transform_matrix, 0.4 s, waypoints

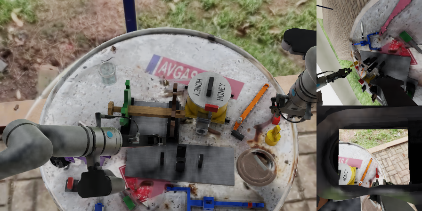R 457 -240 78, 25 -4 -97, -17 -99 -1, 22. L 387 38 54, 34 -68 -64, 20 72 -66, 0. Camera 12 29 846, 51 2 -86, 4 -100 0
right matrix: 0.953 -0.169 0.252 0.457 -0.165 -0.986 -0.037 -0.240 0.255 -0.007 -0.967 0.078; gripper: 0.022
left matrix: -0.918 0.201 0.343 0.387 -0.096 0.724 -0.683 0.038 -0.386 -0.660 -0.645 0.054; gripper: 0.000

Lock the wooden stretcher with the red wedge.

right matrix: 0.953 -0.166 0.254 0.497 -0.162 -0.986 -0.036 -0.245 0.256 -0.006 -0.967 0.022
